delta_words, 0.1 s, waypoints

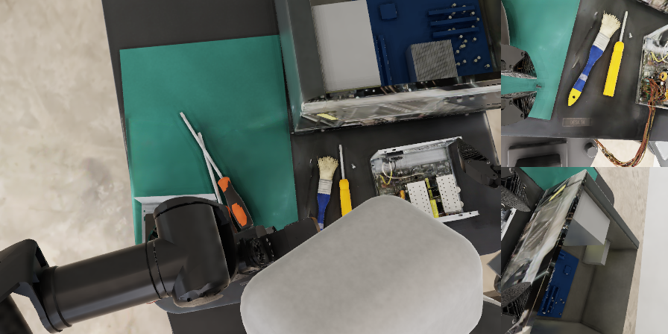R 342 905 229, -45 60 66, 83 2 55, 92. L 51 1119 50, 35 93 13, 32 1 -95, 16. Camera 1157, 0 99 17, 100 0 0

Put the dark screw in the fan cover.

L right 3 down 7 tipaway 0 open 1
